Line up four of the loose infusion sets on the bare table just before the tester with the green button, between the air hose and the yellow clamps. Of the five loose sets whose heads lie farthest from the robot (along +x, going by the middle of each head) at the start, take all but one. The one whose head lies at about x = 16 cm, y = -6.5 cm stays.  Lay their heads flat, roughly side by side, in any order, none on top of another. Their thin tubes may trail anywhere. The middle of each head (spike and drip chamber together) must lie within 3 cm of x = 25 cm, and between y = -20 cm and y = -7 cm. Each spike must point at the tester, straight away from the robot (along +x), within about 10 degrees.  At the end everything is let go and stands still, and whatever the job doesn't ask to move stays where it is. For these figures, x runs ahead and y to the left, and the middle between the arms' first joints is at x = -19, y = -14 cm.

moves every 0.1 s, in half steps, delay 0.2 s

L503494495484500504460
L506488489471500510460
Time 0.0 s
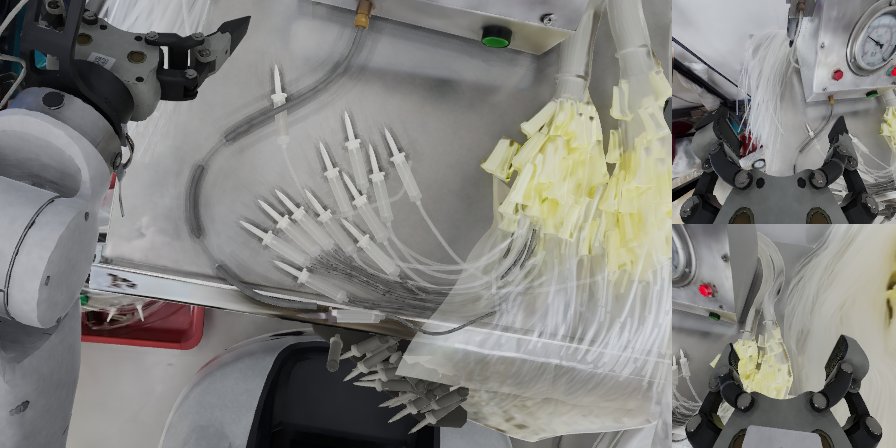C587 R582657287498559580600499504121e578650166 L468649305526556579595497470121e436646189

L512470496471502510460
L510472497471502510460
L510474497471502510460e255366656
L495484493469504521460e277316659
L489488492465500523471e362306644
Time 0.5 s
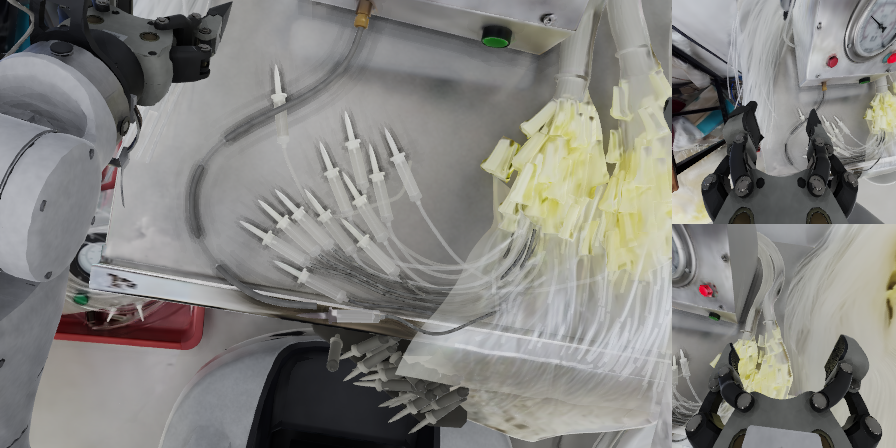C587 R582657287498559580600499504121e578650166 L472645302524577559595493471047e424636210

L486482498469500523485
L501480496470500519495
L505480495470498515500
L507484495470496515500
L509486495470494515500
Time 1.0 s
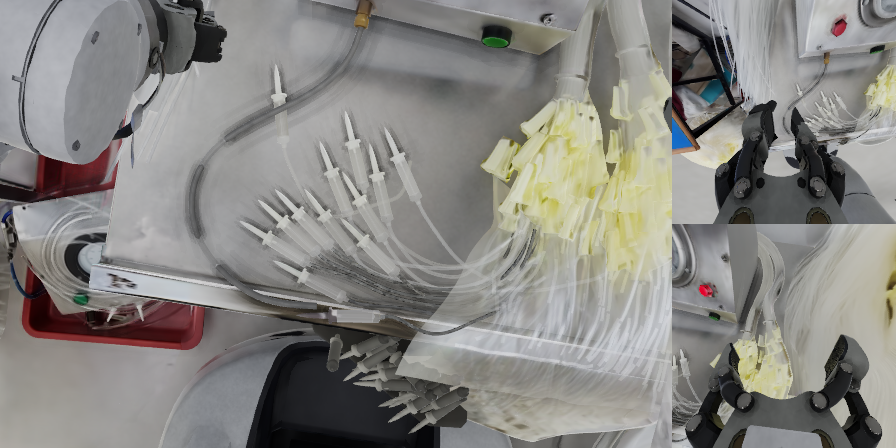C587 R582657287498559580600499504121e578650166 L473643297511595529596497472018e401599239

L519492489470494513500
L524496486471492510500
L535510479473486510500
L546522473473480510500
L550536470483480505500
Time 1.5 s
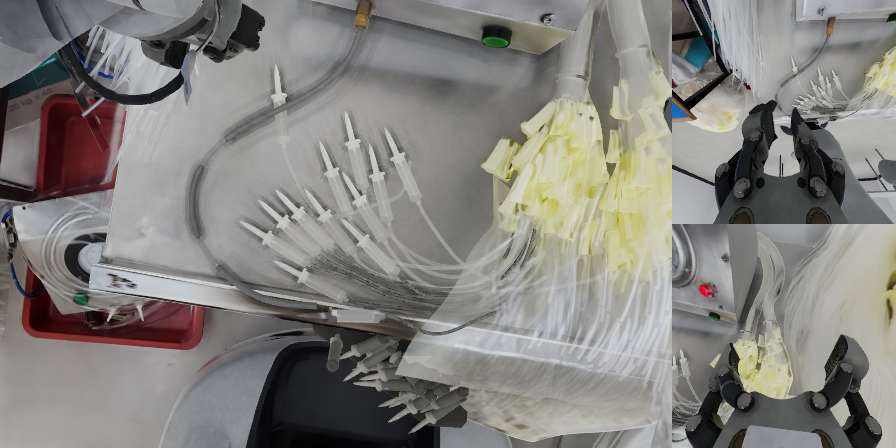C587 R582657287498559580600499504121e578650166 L479643292501600500598499481018e410578252

L549542474494480503500
L546544471496480501500e567368514
L539546480507472505500e583362512
L538556484511466508500e586390509
L535564480513464508500e586424509
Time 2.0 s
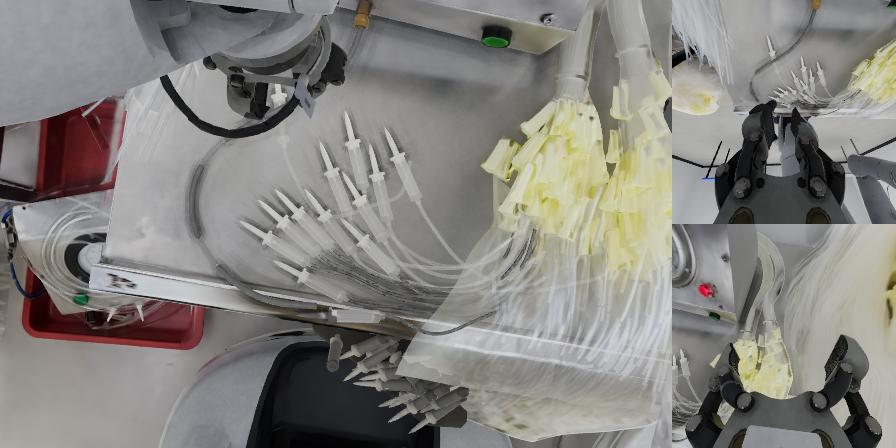C587 R582657287498559580600499504121e578650166 L493651284503600491600497494018e423568258

L535568480518464509500e582456510
L535570477520466511500e573490511
L535562475518474509500e563512513
L540560470515478508500
L540556470511482504500
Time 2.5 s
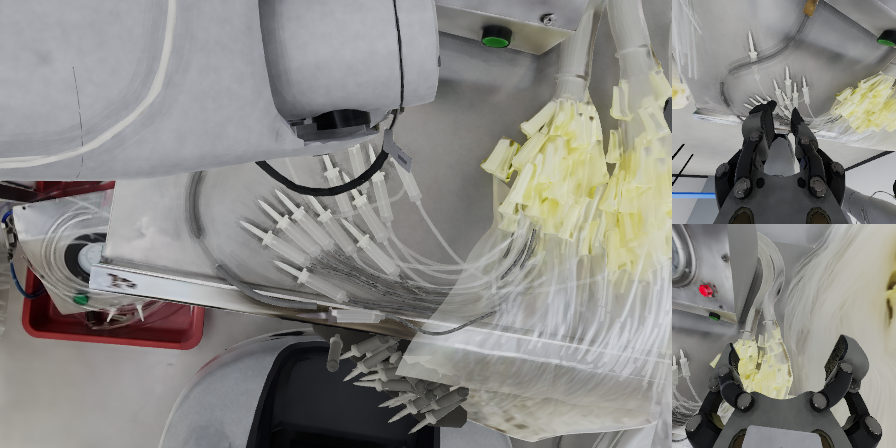C587 R582657287498559580600499504121e578650166 L503665281499600505598500520018e439558260

L536546472509484503500
L522526485507490503500e560482495
L516522487505494503500e564474492
L512518500509494505500
L516520496509492503500
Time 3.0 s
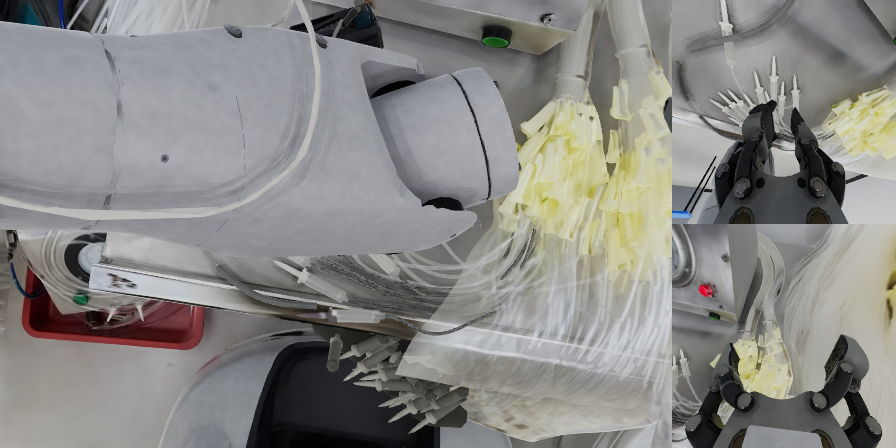C587 R582657287498559580600499504121e578650166 L511675275496599512594500533018e452562261

L513518492507494503500
L511516490503496504500e539494492
L509514493502496502500e537490490
L508508501504496501500
L506508499504496501500
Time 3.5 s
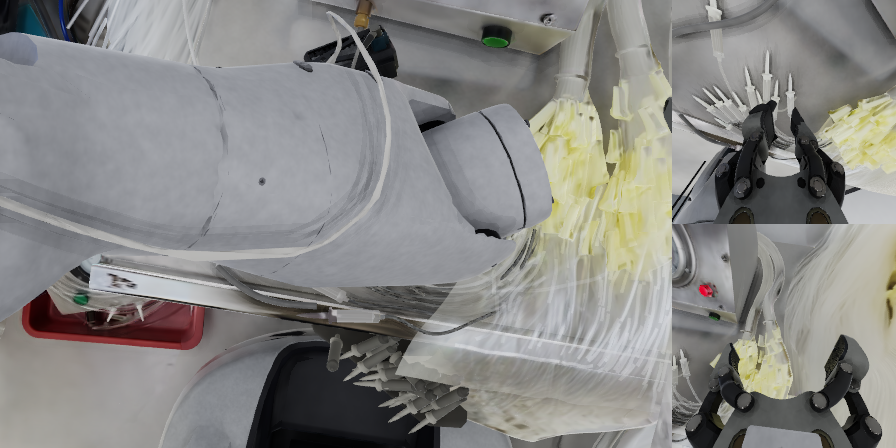C587 R582657287498559580600499504121e578650166 L515679273493598516592500538018e462562260

L508510497504496501500
L507512493
L504506497
Le512494496
Le510494497
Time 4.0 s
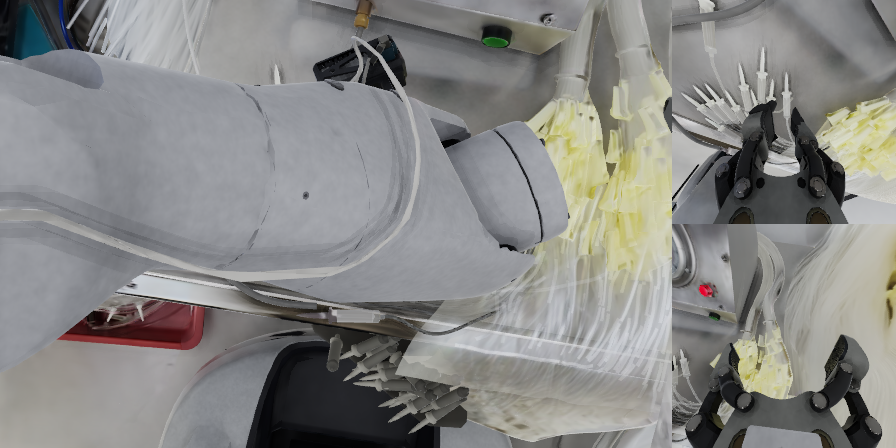C587 R582657287498559580600499504121e578650166 L516681273491598519591500541018e466562259

hold
hold
hold
hold
hold
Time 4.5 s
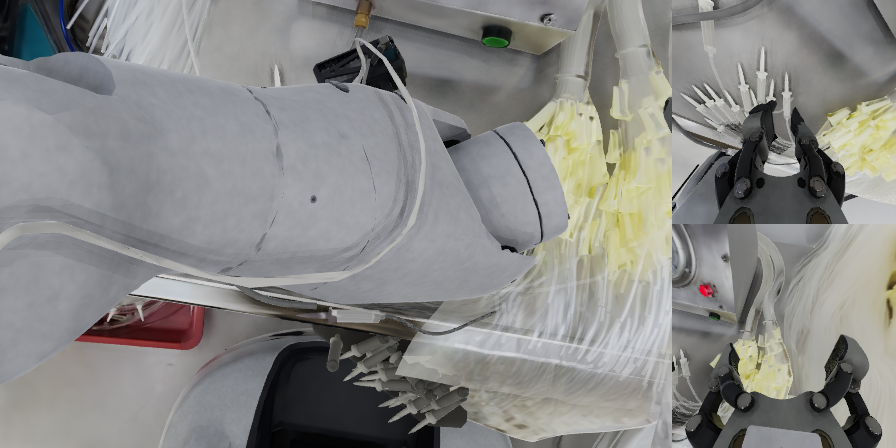C587 R582657287498559580600499504121e578650166 L516681273491598519591500541018e467562259

L502506500
L504512499
L505516495
L505516495500498500500
L504516497
L504512497
L502514498
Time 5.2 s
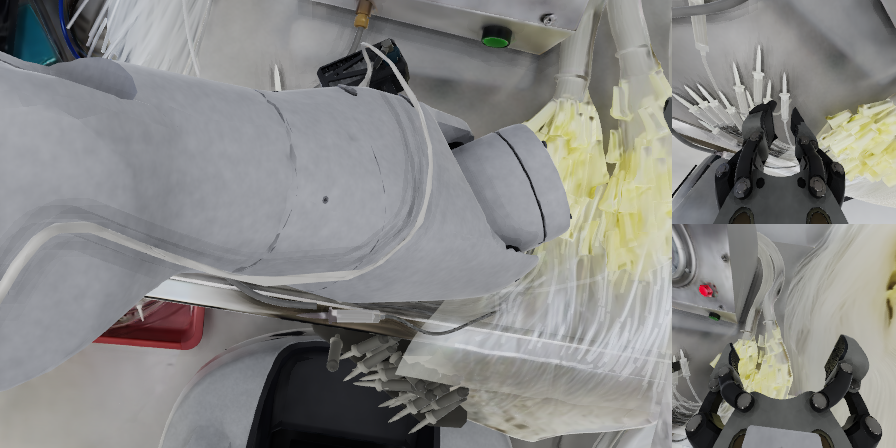C587 R582657287498559580600499504121e578650166 L517684273491598519591500542018e468564259

L502516498
L500516498
L500514498
L500516498
L501512496
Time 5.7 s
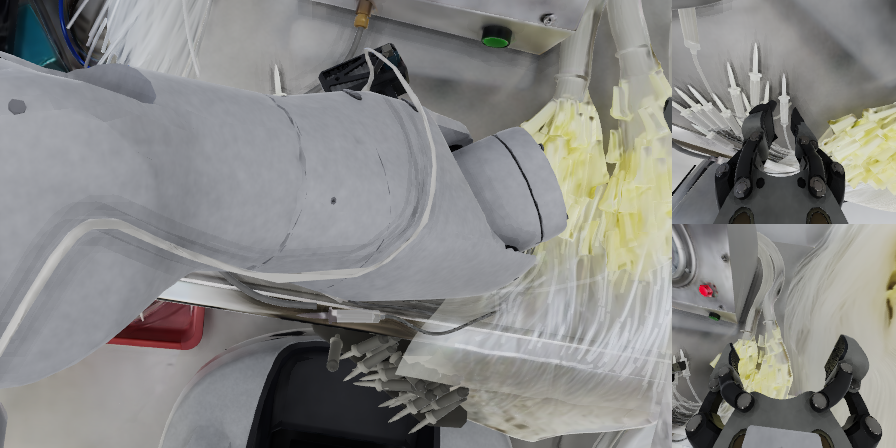C587 R582657287498559580600499504121e578650166 L517687273491598519591500542018e469566259

L501508496
L502508498
L500508498
L502508498
L502508498
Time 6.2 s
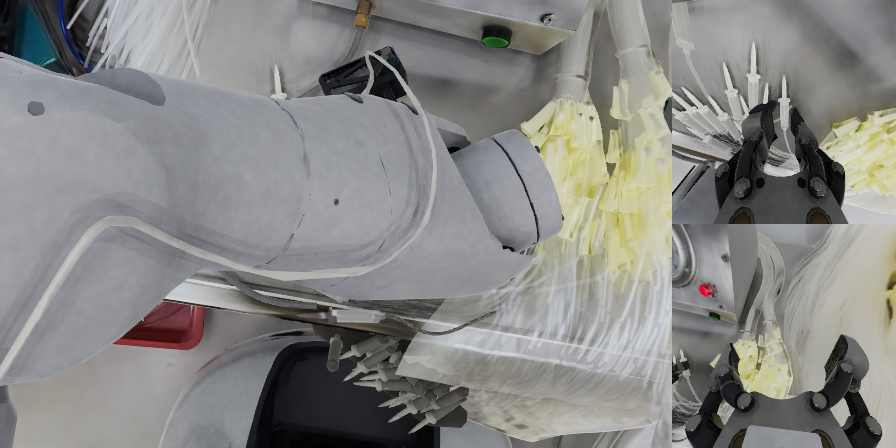C587 R582657287498559580600499504121e578650166 L517689273491598519591500542018e469568259

L502508498
L500508498
L500508498
L502508498
L502508498
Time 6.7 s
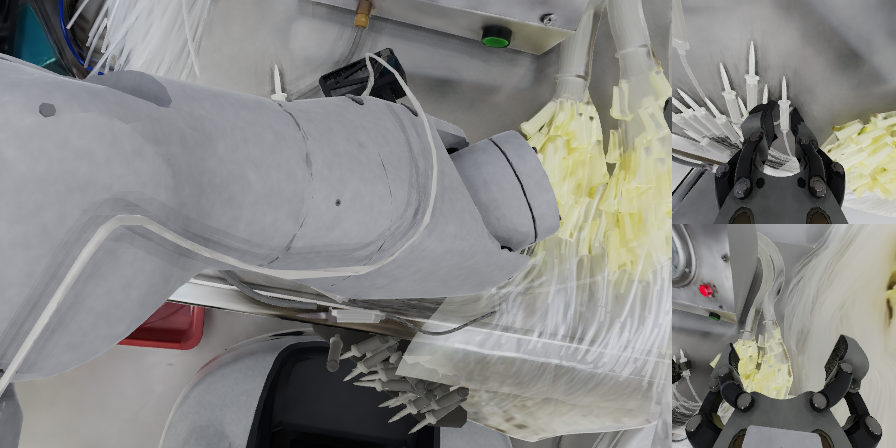C587 R582657287498559580600499504121e578650166 L517690273491598519591500542018e470569259

L500500500
L500500500
hold
hold
hold
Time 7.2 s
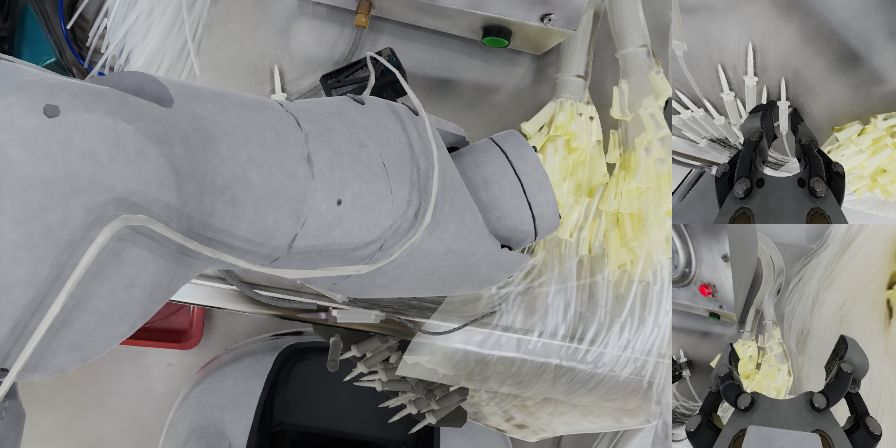C587 R582657287498559580600499504121e578650166 L518690273491598519591500542018e470569259

L500498500
L500498500500500500489
L500500500500500500489
L500500500500500500494
hold
hold
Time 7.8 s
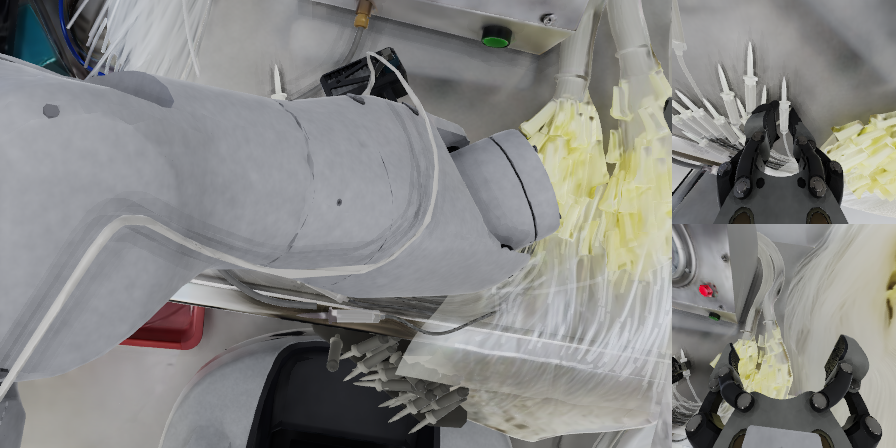C587 R582657287498559580600499504121e578650166 L518690273491598519591500542011e470569259

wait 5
L502482502500504500490
L503466504500508500490
L515464516502520500490
L524470523502530500490
L535480531500532500490
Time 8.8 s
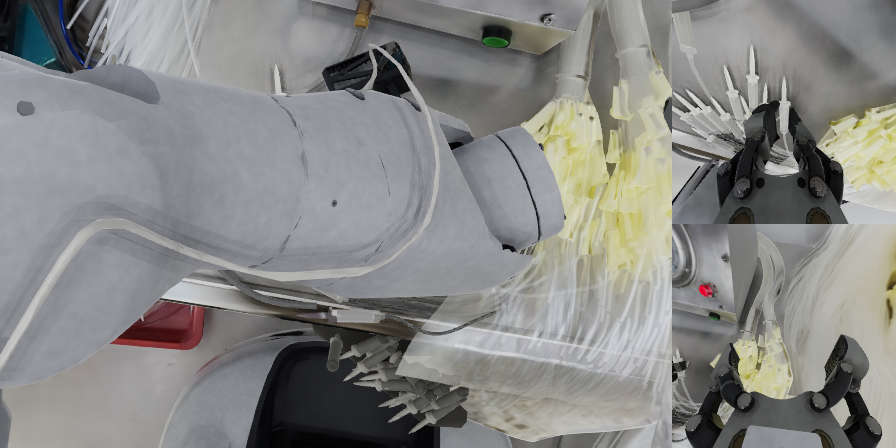C587 R582657287498559580600499504121e578650166 L518686274492598519594501534011e470566259

L542486538500532500490
L543496542502532498490
L536504535502528500490
L523506521500518500490
L520512515500518500490
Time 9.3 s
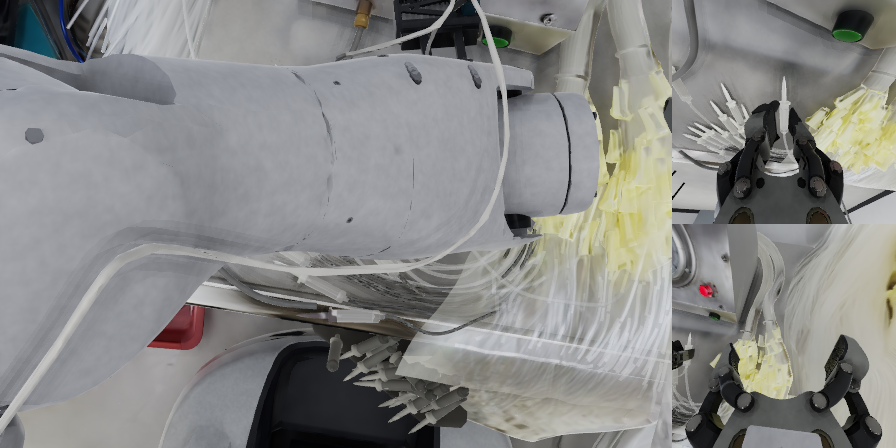C587 R582657287498559580600499504121e578650166 L528683284499598521600500504011e473565257

L517518516500520500490
L516518512500520500490
L509510507500512500490
L504512501
L504514499500504500490
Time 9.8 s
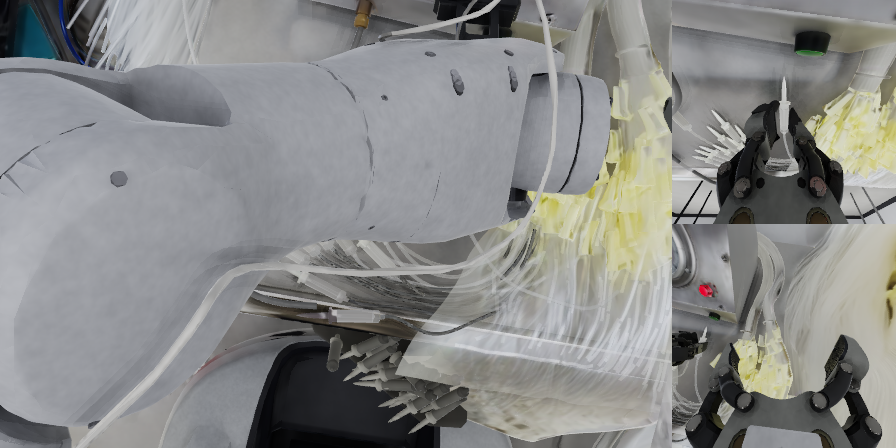C587 R582657287498559580600499504121e578650166 L531685287502598521600500490011e476568256

L504518497
L504516499500504500490
L504516499e493522505
L504514499500504500490e491520505
L503510495
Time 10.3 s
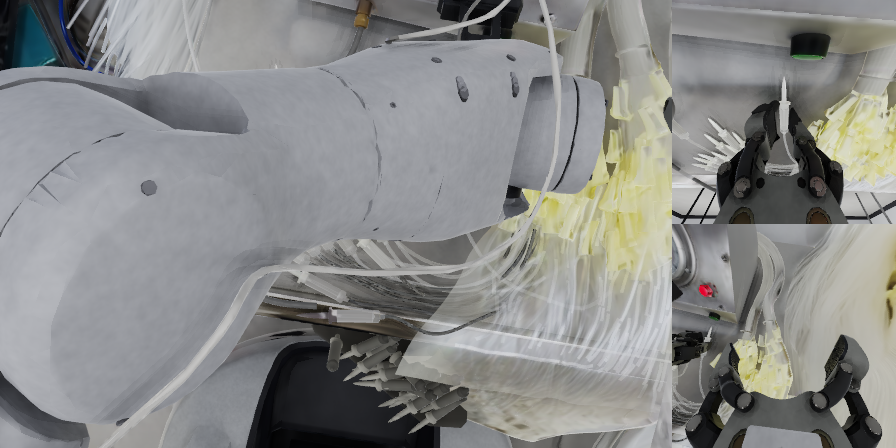C587 R582657287498559580600499504121e578650166 L531689288502598522599501487011e477570256

L502504498
hold
hold
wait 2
L502500498500500500514
L502500498500500500507
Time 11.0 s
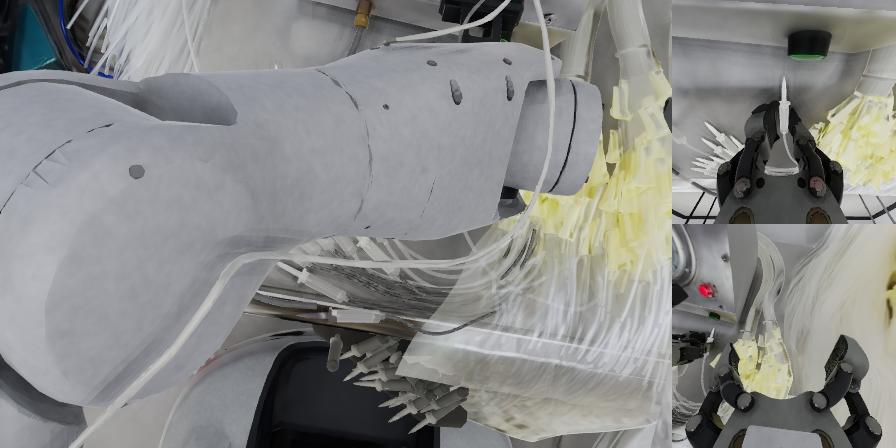C587 R582657287498559580600499504121e578650166 L532690288502598521599501487011e476572257

hold
hold
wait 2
L493478497500496500500
L487456494500492500500
L465454493502482498500
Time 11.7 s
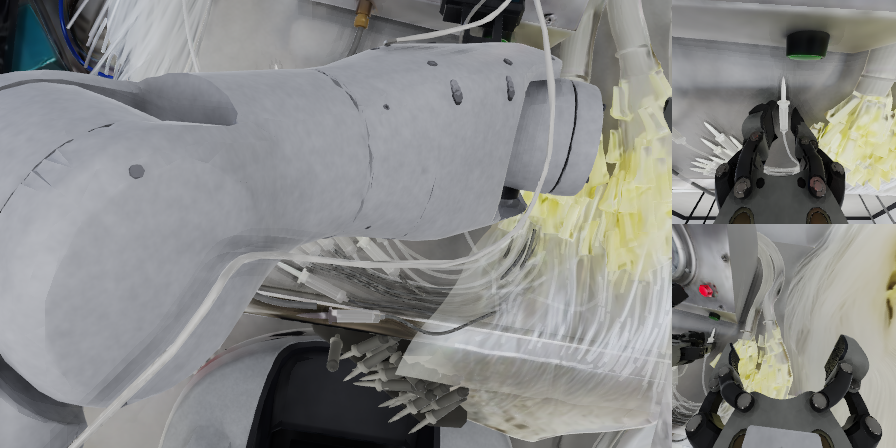C587 R582657287498559580600499504121e578650166 L531688286502598521599501489018e474570257

L445464484502474498500
L457480482498482500500
L459486482498486500500
L449490481500484500500e474470502
L447494482500484500500e480468499
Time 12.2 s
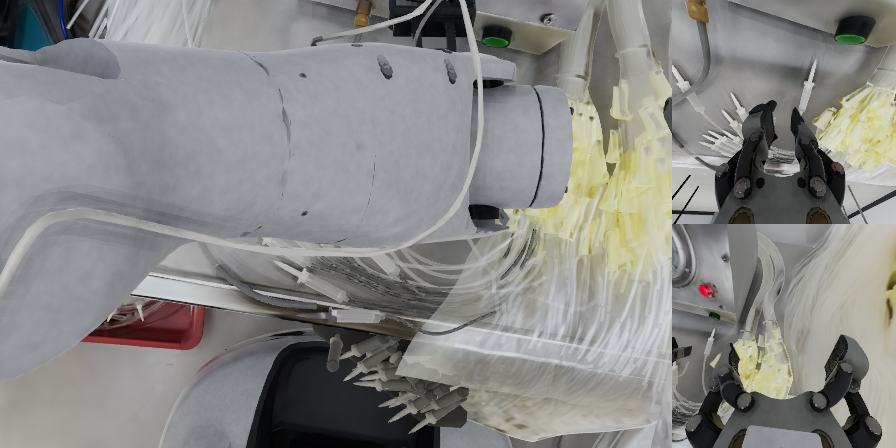C587 R582657287498559580600499504121e578650166 L521682283499598521600500504018e466564259

L456494490502488502500
L464500491500488502500
L472502492500488500500
L477504495500490500500
L481504497500492500500e503486495
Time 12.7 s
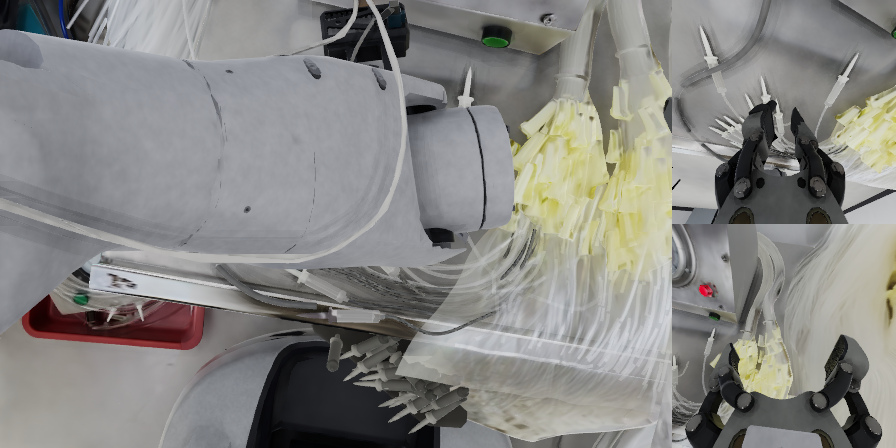C587 R582657287498559580600499504121e578650166 L511681278496598521599501517018e461560260

L483502496502494500500e505484495
L484500498502496500500
L486502498500494500500
L486502498500494500500
L490502498
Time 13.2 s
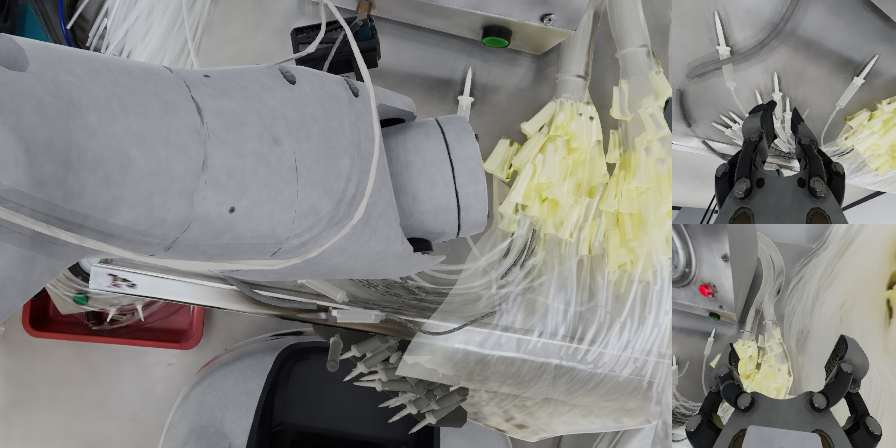C587 R582657287498559580600499504121e578650166 L507682277495598520597500523018e460558260

L492500499
L496498503
L499498504
L499498504
L499498504
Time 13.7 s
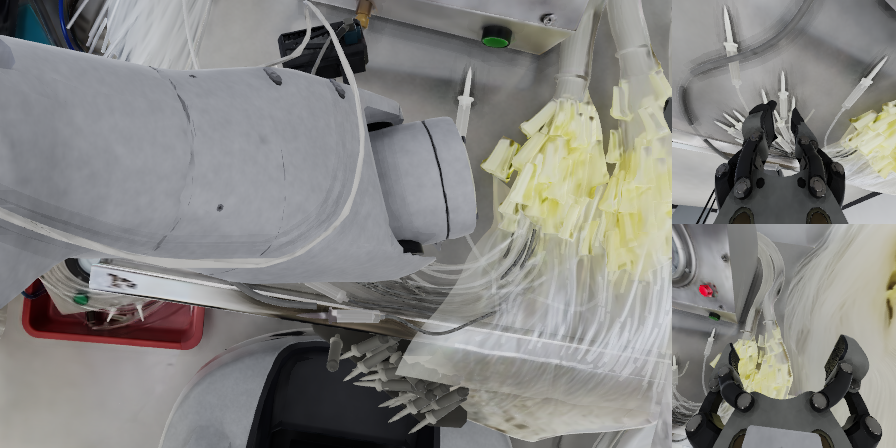C587 R582657287498559580600499504121e578650166 L506683276495598520597500524018e460559260

L499498504
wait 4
L500512500
L500522498
L499526496
L501518496
L502514498
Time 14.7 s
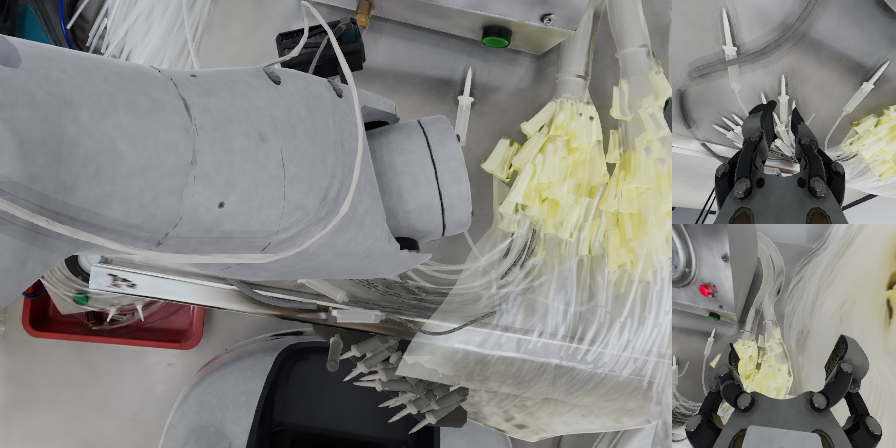C587 R582657287498559580600499504121e578650166 L505686277495598520597500524018e460560260

L502516498
L499516496
L499516496
L502514498
L502512498
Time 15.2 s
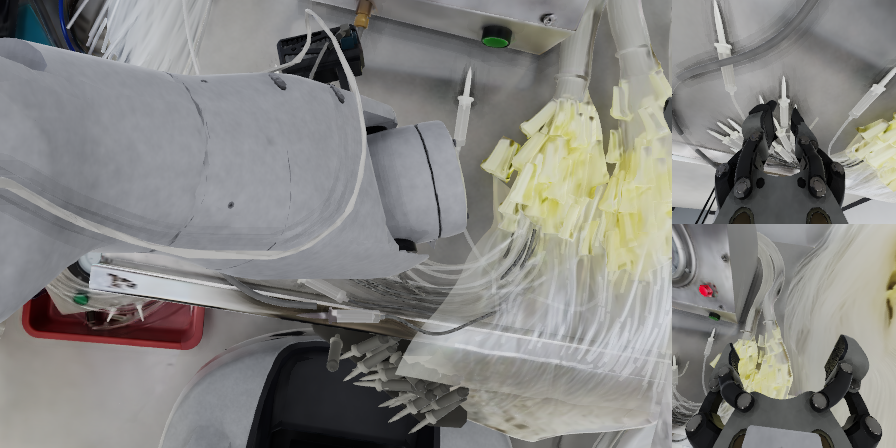C587 R582657287498559580600499504121e578650166 L505689277495598520597500524018e461563260

L502508498500500500489
L502504498500500500489
L502502498500500500494
L502502498
L501502496
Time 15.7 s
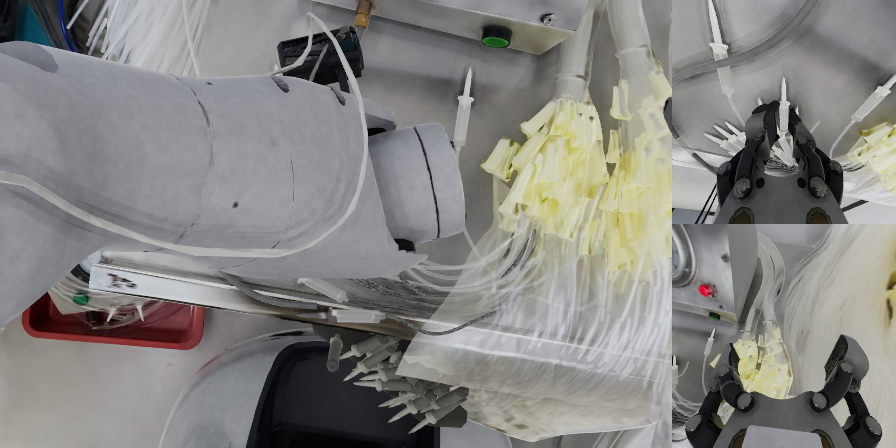C587 R582657287498559580600499504121e578650166 L505690277495598521597500524011e461564261

L501502496
L502502498
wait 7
L504482499498504500490
L509462503498506500490
L527458520502516500504
L544466534502526500500
L557480540502528500500
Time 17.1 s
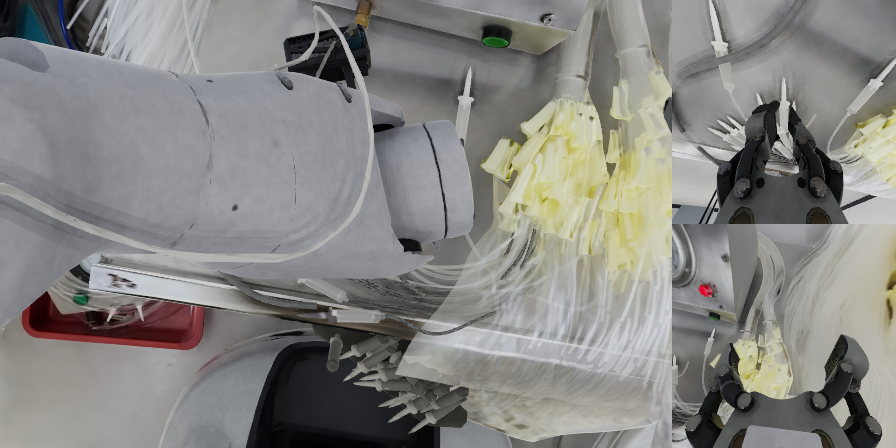C587 R582657287498559580600499504121e578650166 L508685277496598520598500518011e462561260

L557490542504524499500
L541496530502516500500
L530506522500514502500
L526510522502516502500
L525510518502516500500
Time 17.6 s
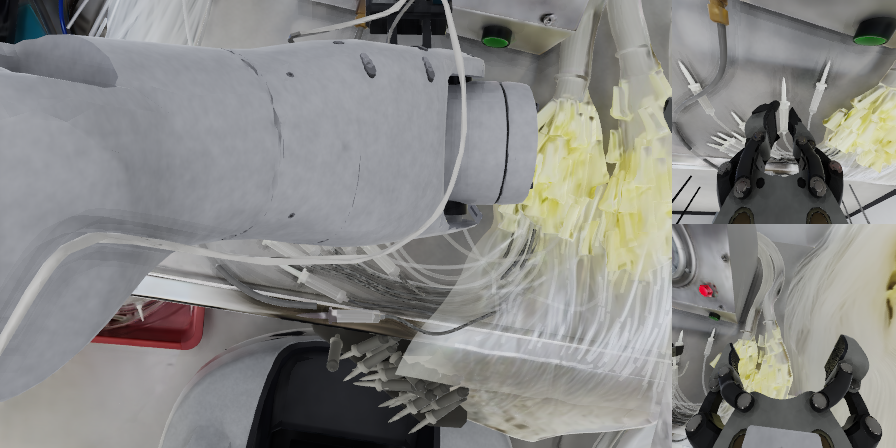C587 R582657287498559580600499504121e578650166 L520683285500598521600500498011e469561258

L516508514500510500500
L507512509500506500490
L505514505
L503516504500502502504
L503514504500504500500
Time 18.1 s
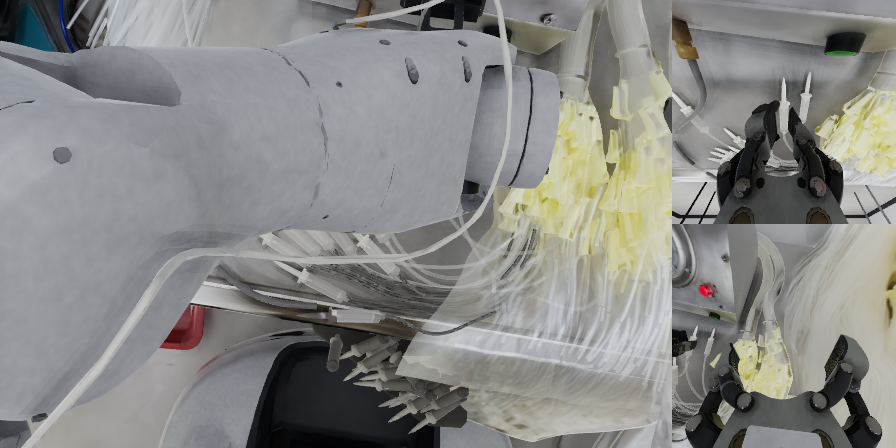C587 R582657287498559580600499504121e578650166 L524686288502598521599500489010e472565257

L503514504e491520505
L501512504e489522508
L502508502500500500500
hold
hold
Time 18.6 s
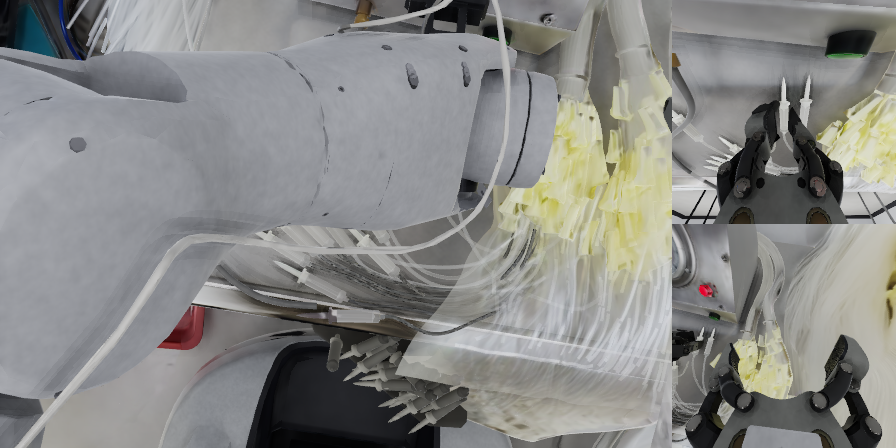C587 R582657287498559580600499504121e578650166 L525690288503598521599500487011e472568258

hold
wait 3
L500500500500500500514
L500500500500500500508
hold
hold
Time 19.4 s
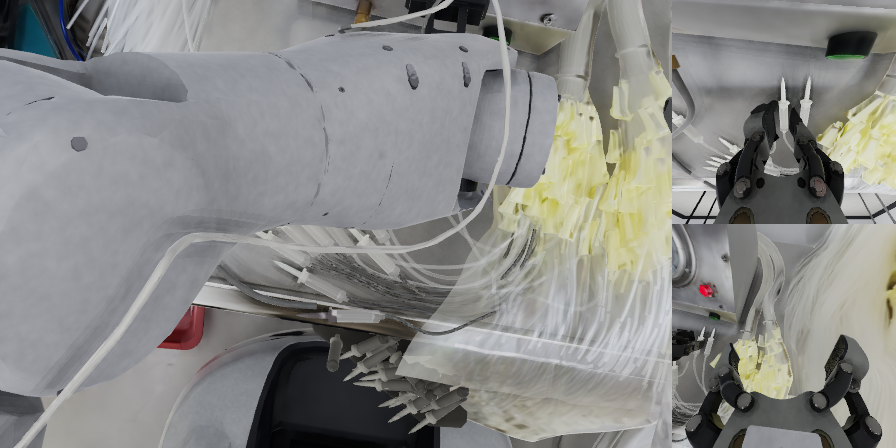C587 R582657287498559580600499504121e578650166 L525689289502598521599500487019e472568258

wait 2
L497480494500496500500
L493458491500492500500
L482454474502482498500
L470464460502474498500
L465482445498476500500
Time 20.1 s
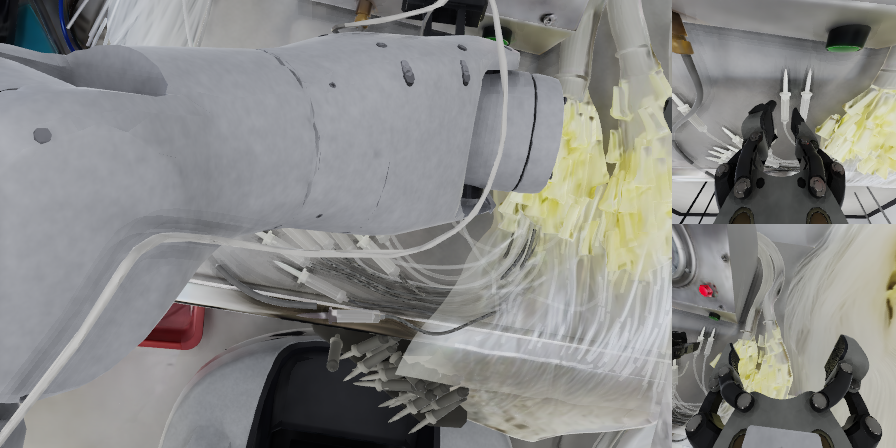C587 R582657287498559580600499504121e578650166 L523684286501597522600500495019e469565258

L470490452498480500500
L476494459498484500500
L479494471500488500500e501476494
L484500476500490498500e509478493
L483502484502490502500
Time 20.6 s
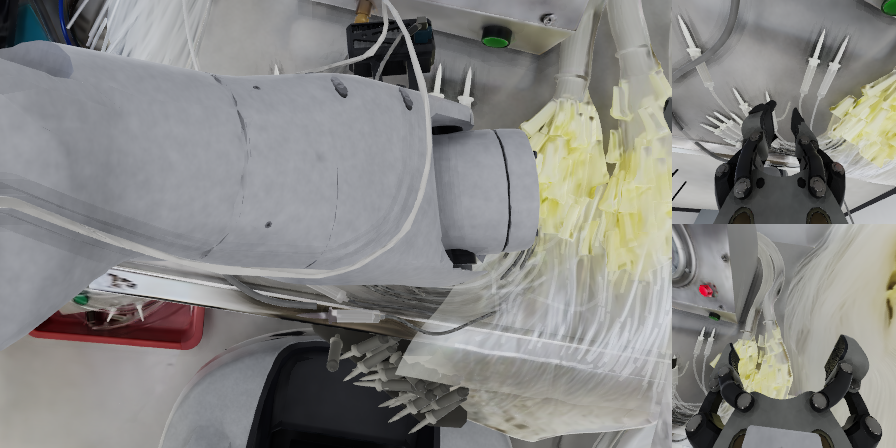C587 R582657287498559580600499504121e578650166 L516681274497598520599500513019e463561260

L486504486500490502500
L492504487500494500500
L492504489500494500500
L490504487500494500500
L490504487500492498500
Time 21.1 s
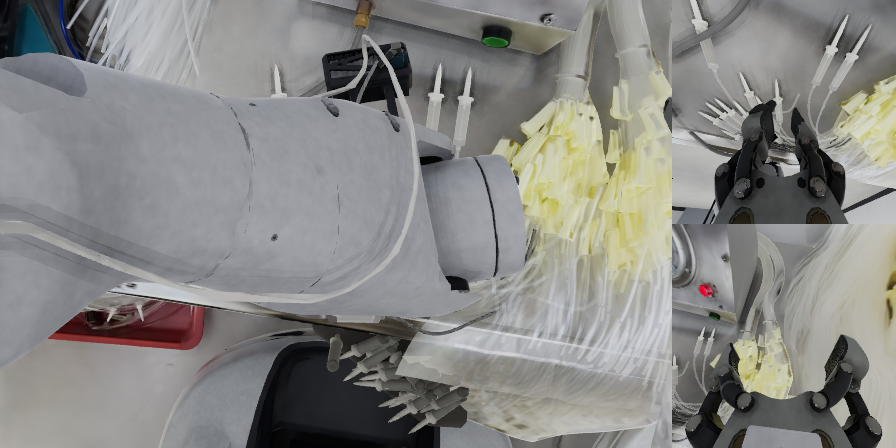C587 R582657287498559580600499504121e578650166 L513682271495598521598501520019e464559259

L490504489500492498500
L495504495e506496497
L497502496e508494497
hold
hold
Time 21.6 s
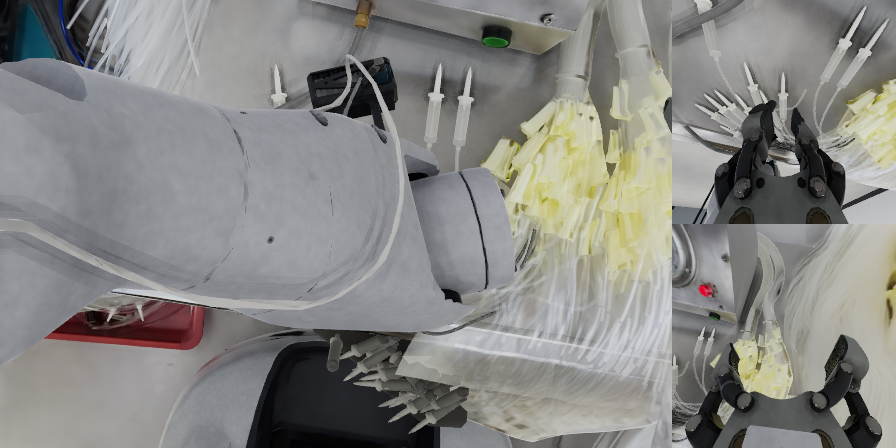C587 R582657287498559580600499504121e578650166 L512683269495598521597500524019e464559259

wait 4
L500512500
L500522500500502502500
L500526498
L501518496
L500514498
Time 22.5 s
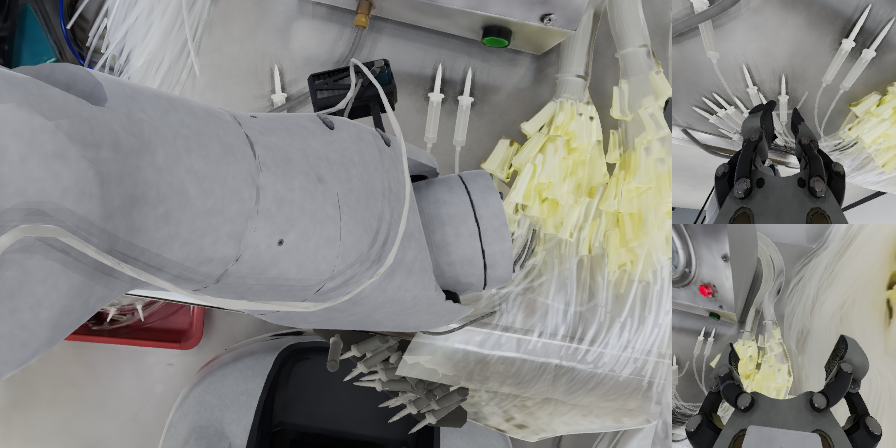C587 R582657287498559580600499504121e578650166 L512686269495598521597500523019e466561259

L500514500
L500516500
L502514498
L500512498
L500512498
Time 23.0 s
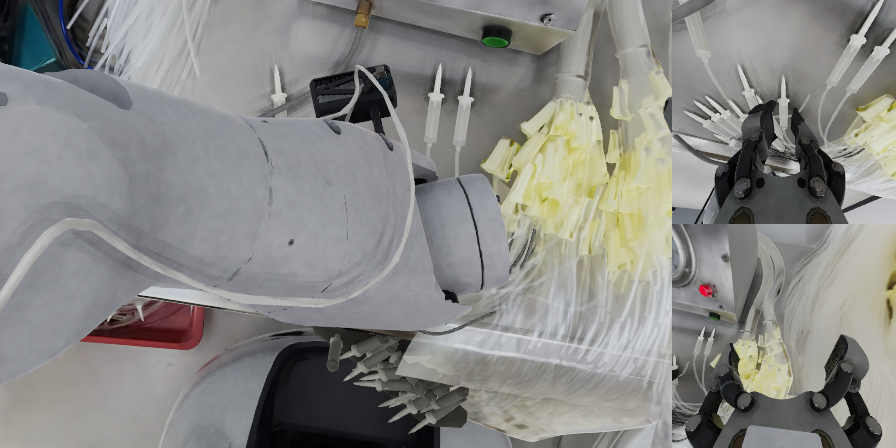C587 R582657287498559580600499504121e578650166 L512689269495598521597500523019e467563259

L497510496498502500488
L500506498498502500488
L500502500500500500494
hold
hold
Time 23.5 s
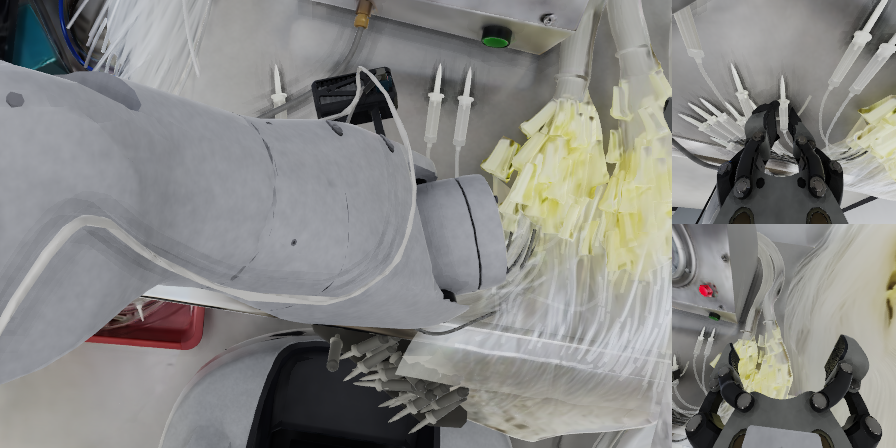C587 R582657287498559580600499504121e578650166 L512690269495598521597500522011e467564259

hold
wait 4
L501482504500504500490
L501462508500506500490
L509458535502516498504
L516466554502526498500
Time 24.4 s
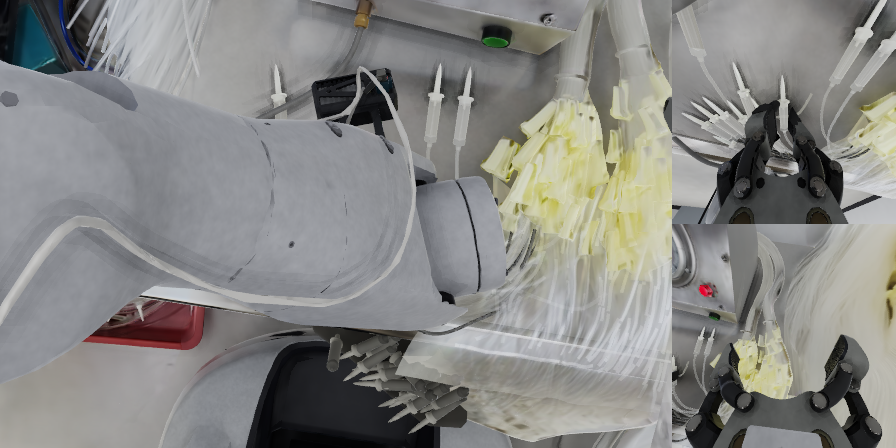C587 R582657287498559580600499504121e578650166 L512687268495598520598501520010e467563259

L515478571502526500500
L515488571502522500500
L508494553504514501500
L508502541504516499500
L509508535502518500500
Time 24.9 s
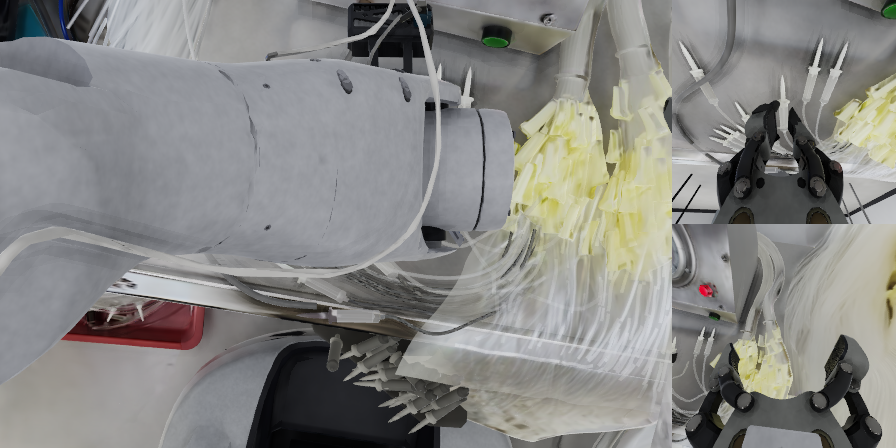C587 R582657287498559580600499504121e578650166 L515683281500598521600500499010e466559258

L505510534500514502500
L508508523500510500500
L504510516502506500500
L501514508
L501514506500504500500
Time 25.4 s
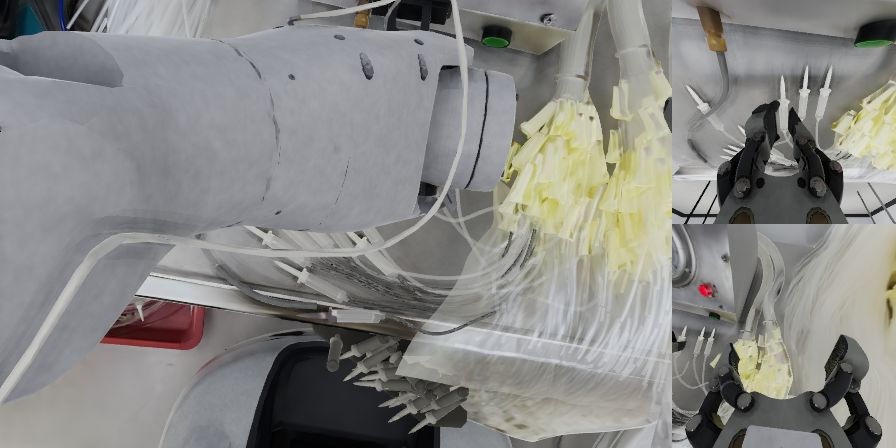C587 R582657287498559580600499504121e578650166 L517685288502598521599500487010e468562258

L501512506e493518505
L501512506e491518505
L503512506500502500500
L501508506
L501502504
